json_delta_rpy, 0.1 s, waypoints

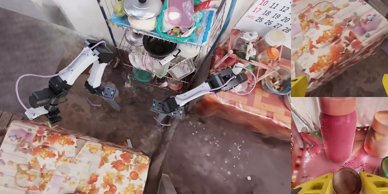R 421 -606 -224, 92 -10 -39, -11 -99 1, 29. L -259 381 12, -67 39 -64, 51 86 0, 93. Camera -212 -145 868, 23 7 -97, 27 -96 0

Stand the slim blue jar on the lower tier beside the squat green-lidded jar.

{"right": {"position": {"x": 12.0, "y": 0.4, "z": -37.3}, "rotation": {"roll": 2.6, "pitch": 10.7, "yaw": -2.4}, "grip": 0.00}, "left": {"position": {"x": 0.4, "y": -0.5, "z": 0.3}, "rotation": {"roll": -0.2, "pitch": 0.1, "yaw": 0.2}, "grip": 1.00}}
